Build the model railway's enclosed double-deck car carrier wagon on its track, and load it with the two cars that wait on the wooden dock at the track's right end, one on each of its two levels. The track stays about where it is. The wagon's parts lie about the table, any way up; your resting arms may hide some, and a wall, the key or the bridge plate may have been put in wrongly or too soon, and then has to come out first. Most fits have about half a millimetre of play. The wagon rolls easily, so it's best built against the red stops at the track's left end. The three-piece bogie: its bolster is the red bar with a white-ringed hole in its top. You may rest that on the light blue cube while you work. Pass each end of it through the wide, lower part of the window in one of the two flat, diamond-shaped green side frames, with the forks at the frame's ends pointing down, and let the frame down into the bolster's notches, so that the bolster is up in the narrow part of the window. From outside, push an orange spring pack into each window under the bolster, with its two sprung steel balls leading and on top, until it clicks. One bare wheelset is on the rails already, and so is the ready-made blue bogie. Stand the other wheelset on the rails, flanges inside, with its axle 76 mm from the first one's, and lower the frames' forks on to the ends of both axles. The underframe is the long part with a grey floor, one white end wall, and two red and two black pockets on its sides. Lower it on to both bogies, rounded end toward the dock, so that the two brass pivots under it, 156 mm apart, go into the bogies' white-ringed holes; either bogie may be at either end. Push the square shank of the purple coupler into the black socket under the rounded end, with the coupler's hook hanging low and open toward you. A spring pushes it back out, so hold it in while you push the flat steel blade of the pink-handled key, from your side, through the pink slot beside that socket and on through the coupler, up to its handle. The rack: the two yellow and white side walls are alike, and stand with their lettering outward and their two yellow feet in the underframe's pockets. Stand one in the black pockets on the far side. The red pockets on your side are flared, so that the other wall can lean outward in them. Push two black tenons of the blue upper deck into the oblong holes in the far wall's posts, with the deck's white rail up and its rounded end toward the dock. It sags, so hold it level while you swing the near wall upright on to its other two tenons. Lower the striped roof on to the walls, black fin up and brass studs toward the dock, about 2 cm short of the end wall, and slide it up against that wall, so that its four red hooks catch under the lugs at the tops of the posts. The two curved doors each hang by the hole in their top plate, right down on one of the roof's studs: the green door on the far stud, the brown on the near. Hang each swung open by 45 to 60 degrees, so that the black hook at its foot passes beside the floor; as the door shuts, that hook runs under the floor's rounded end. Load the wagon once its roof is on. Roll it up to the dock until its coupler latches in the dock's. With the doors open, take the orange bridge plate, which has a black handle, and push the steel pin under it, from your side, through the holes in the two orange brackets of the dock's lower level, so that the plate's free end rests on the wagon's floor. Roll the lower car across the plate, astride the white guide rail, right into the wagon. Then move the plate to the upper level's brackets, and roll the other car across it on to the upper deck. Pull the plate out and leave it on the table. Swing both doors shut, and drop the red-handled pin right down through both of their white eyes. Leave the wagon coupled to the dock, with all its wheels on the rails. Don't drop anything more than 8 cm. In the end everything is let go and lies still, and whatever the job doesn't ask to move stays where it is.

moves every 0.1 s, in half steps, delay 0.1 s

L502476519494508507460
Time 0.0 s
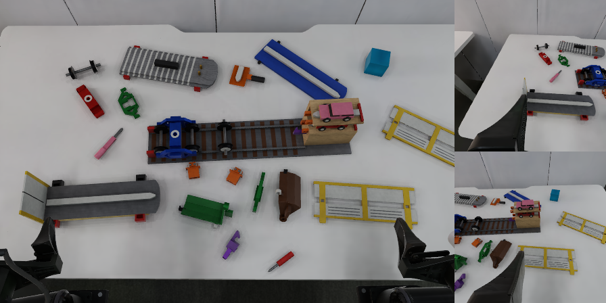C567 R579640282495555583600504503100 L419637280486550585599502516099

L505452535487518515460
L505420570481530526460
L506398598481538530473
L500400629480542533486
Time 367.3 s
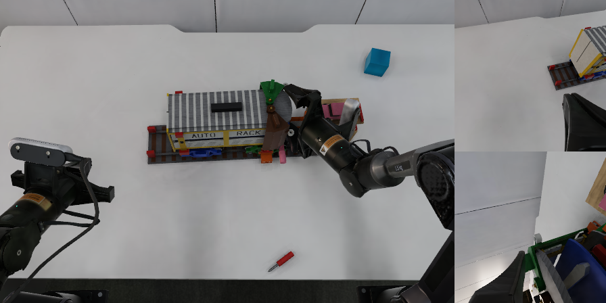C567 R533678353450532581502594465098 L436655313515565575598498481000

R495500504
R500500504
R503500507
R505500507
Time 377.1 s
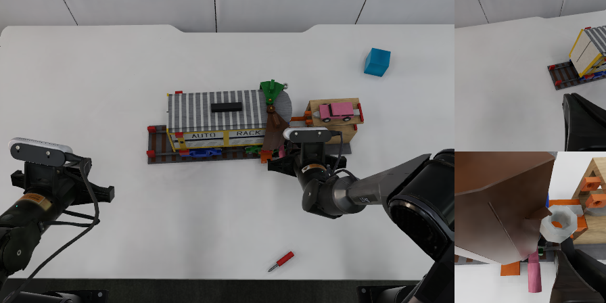C567 R542696336497571570600502503013 L436655313515565575598499481000

R500500480
R499502483
R500502485
R500500485
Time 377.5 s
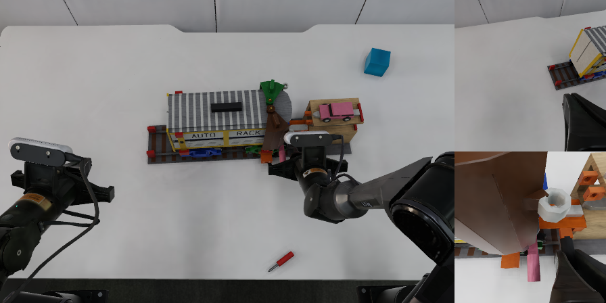C567 R542696334497571570600501503013 L436655313515565575598499481000

R500500485
R500500485
R499502483
R498502486
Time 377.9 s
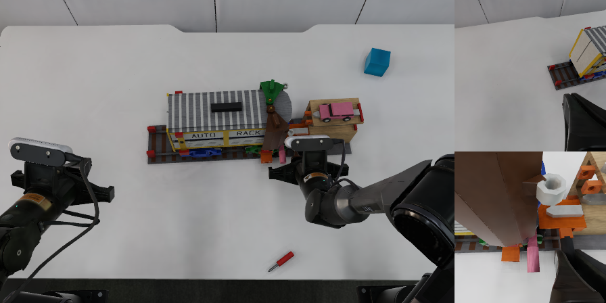C567 R542696331496571570600501504013 L436655313515565575598499481000

R500500485
R499500483
R500500485
R500500485
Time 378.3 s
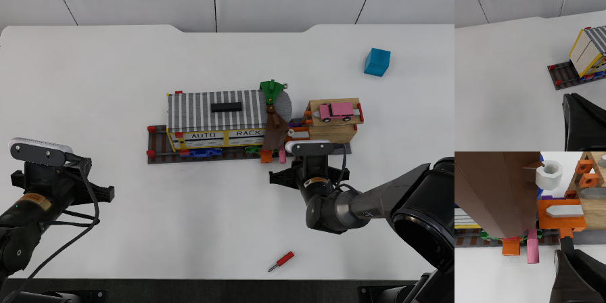C567 R542696329496571570600501504013 L436655313515565575598499481000

R502502484
R501502487
R502502490
R504502494
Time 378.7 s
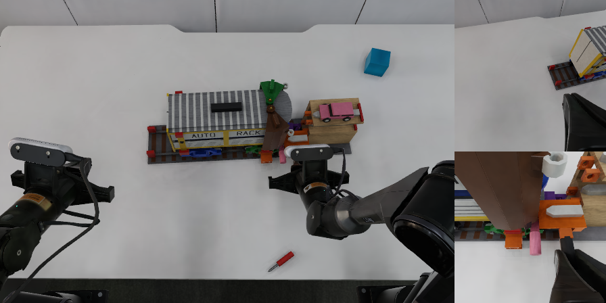C567 R541696327495571570600501506014 L436655313515565575598499481000

R505502498
R505502498
R504502498
R504502498
R504502498
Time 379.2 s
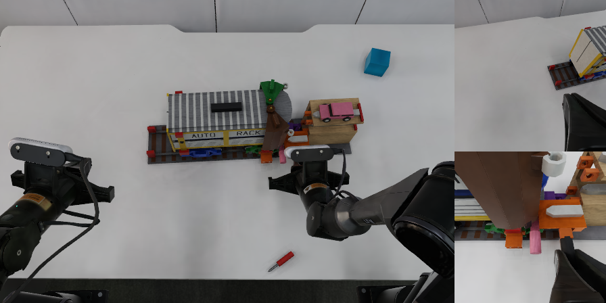C567 R541696326496571571600501505014 L436655313515565575598499481000

hold
hold
hold
R501500488496500500490
R504498479494500501490
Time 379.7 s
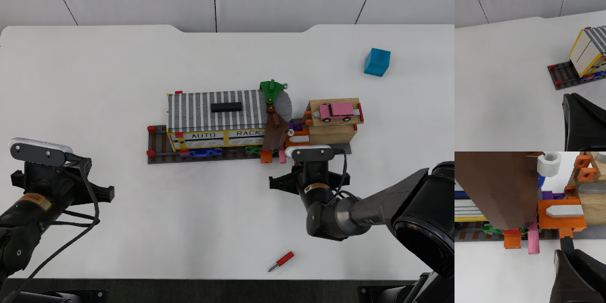C567 R542696326496571571600502504014 L436655313515565575598499481000

R506494464494502501490
R509492452493500499490
R509478452494502501490
R509466457494504501490
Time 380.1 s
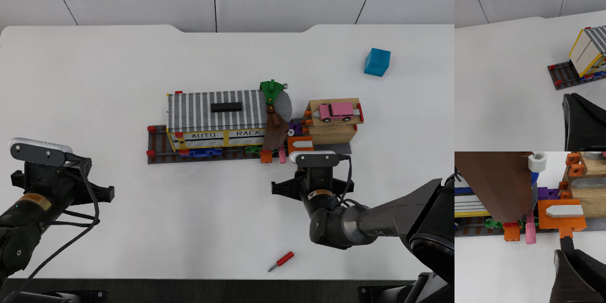C567 R543693321497572570600503502014 L436655313515565575598499481000

R503456472
R497452484496500500490
R492460501496496500490
R481466517496492502490
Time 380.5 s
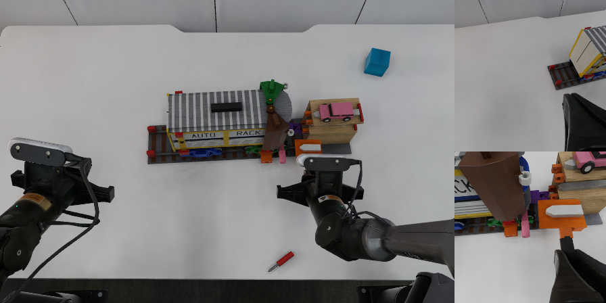C567 R545686317498573569600504498014 L436655313515565575598499481000

R480480524499492503490
R485492524498494501490
R488498523
R489500520
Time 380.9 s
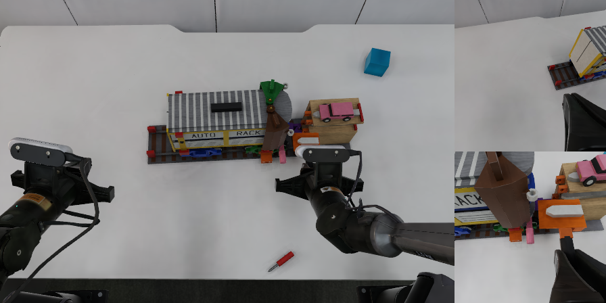C567 R543682320497573568600505500014 L436655313515565575598499481000

R488504518500494500490
R489506520500494500490
R488504518500494500490
R489504514
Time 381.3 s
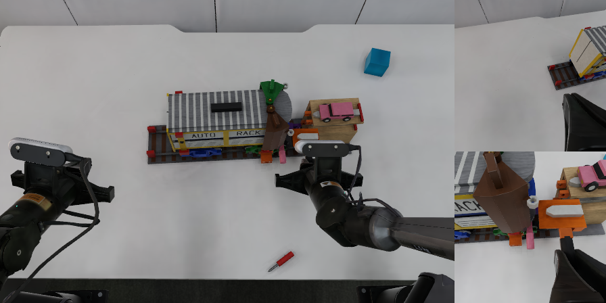C567 R543682322496573568600504501014 L436655313515565575598499481000

R489504509
R490504507
R489502505
R489502505
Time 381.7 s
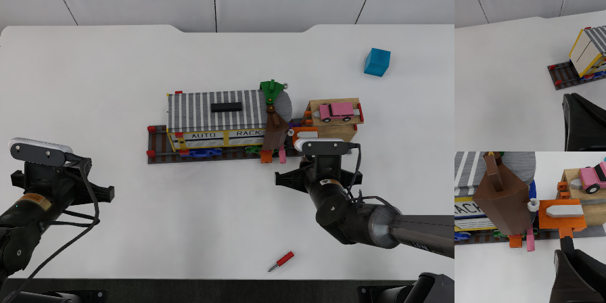C567 R543682323496573568600505501014 L436655313515565575598499481000

R491502504
R495502502
hold
hold
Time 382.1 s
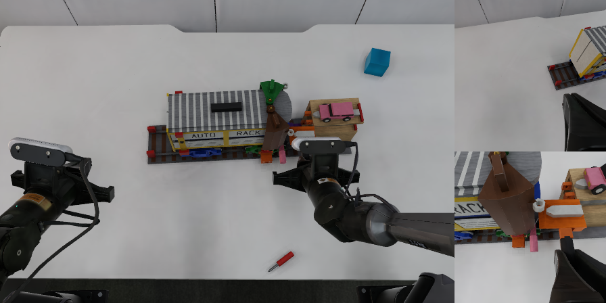C567 R542683323495573568600505502014 L436655313515565575598499481000

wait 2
R501502506
R499506512
R499506512
R499506512
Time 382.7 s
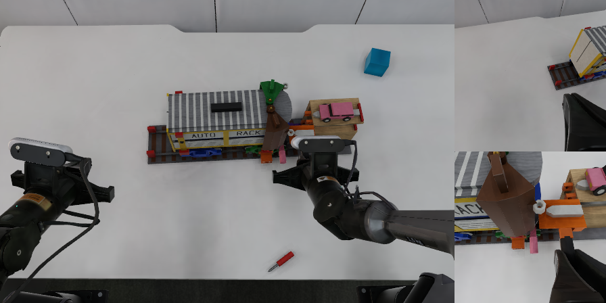C567 R542683324495573568600504503014 L436655313515565575598499481000

R501506513499500498490
R500504511
R501502506
hold
